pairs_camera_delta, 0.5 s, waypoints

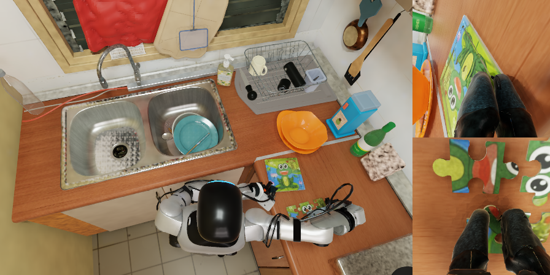R 456 312 959, -3 44 90, -25 -87 42, 12. L 290 219 1018, 88 7 46, -34 79 52, 0. Camera 1010, 2 -47 -88

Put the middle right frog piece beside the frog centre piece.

R: position x=+2 y=+14 z=-3 rotation rx=-2.4 ry=+0.2 rz=+0.3 grip=-6 | L: position x=-16 y=+5 z=+25 rotation rx=-1.0 ry=-5.6 rz=+1.1
